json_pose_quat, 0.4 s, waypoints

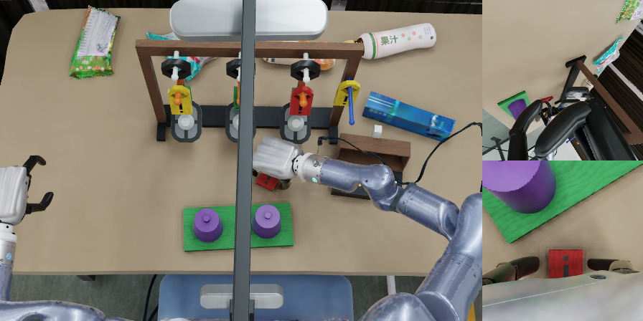R 390 -55 29, -21 11 -97, 45 89 1, 53, tips -13 86 138, -25 125 153, -27 73 96, -43 81 86, -57 79 69. L 330 389 176, 50 -63 -59, 83 16 54, 54, tips 24 80 132, 44 123 147, 37 72 86, 53 78 76, 67 77 62. Camera -72 0 1278, 38 0 -93, 1 -100 0
{"right": {"position": [0.390, -0.055, 0.029], "rotation": [0.118, -0.230, -0.966, -0.031], "gripper": 0.053, "thumb": [-0.013, 0.086, 0.138], "index": [-0.025, 0.125, 0.153], "middle": [-0.027, 0.073, 0.096], "ring": [-0.043, 0.081, 0.086], "little": [-0.057, 0.079, 0.069]}, "left": {"position": [0.330, 0.389, 0.176], "rotation": [0.449, 0.648, 0.613, -0.039], "gripper": 0.054, "thumb": [0.024, 0.080, 0.132], "index": [0.044, 0.123, 0.147], "middle": [0.037, 0.072, 0.086], "ring": [0.053, 0.078, 0.076], "little": [0.067, 0.077, 0.062]}}

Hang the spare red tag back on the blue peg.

{"right": {"position": [0.397, -0.055, 0.010], "rotation": [0.119, -0.228, -0.966, -0.031], "gripper": 0.059}, "left": {"position": [0.330, 0.389, 0.175], "rotation": [0.450, 0.648, 0.614, -0.039], "gripper": 0.057, "thumb": [0.023, 0.080, 0.132]}}
